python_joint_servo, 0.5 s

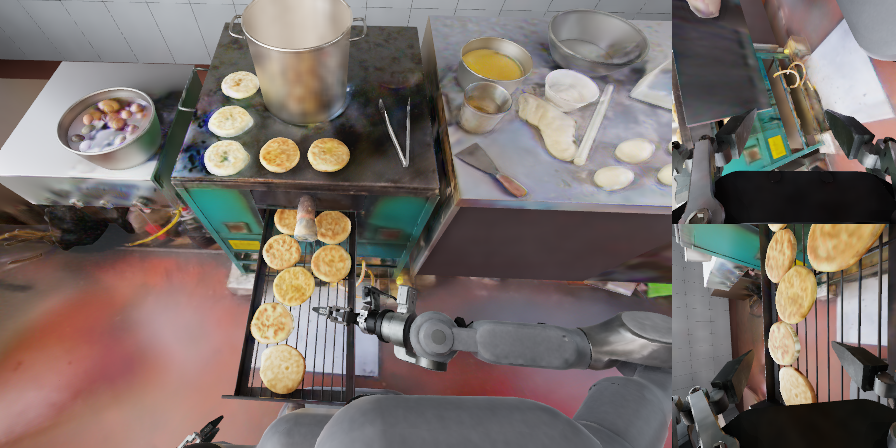R joints -3 38 -66 132 131 8 31, 297 97 122, 27 75 -60, 7 -64 -77, 88. L joints 157 -36 -44 -95 76 -7 -56, 32 361 -13, 68 -53 -52, -41 32 -86, 76. Camera 107 63 948, 48 2 -88, 4 -100 0
right.servo_j([-0.045, 0.671, -1.146, 2.302, 2.289, 0.132, 0.536])
right.gripper.move(0.088)
left.servo_j([2.737, -0.628, -0.764, -1.665, 1.333, -0.127, -0.985])
left.gripper.move(0.076)

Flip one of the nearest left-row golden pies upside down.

right.servo_j([-0.075, 0.927, -1.240, 2.337, 2.407, 0.229, 0.739])
